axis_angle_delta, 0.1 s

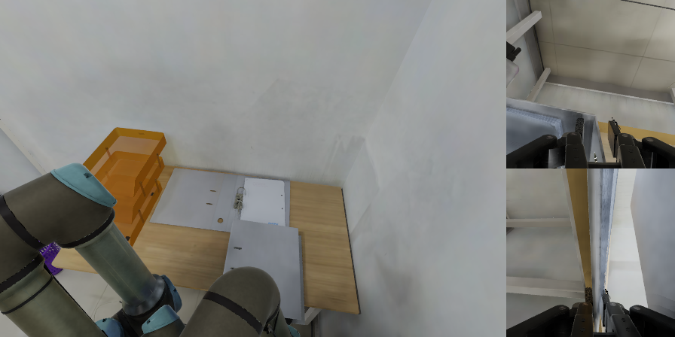R 171 -205 4, 80 -57 -19, 16 -11 98, 10. L 154 34 36, 64 -10 -76, -1 99 -14, 29. Camera -62 -56 986, 69 4 -73, 10 -99 4

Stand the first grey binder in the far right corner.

right position: 0.0 0.0 0.0; rotation: -0.86 0.22 0.46 0.1; gripper: 0.0
left position: 0.7 0.0 -0.2; rotation: 0.18 0.36 -0.91 0.3; gripper: 2.5
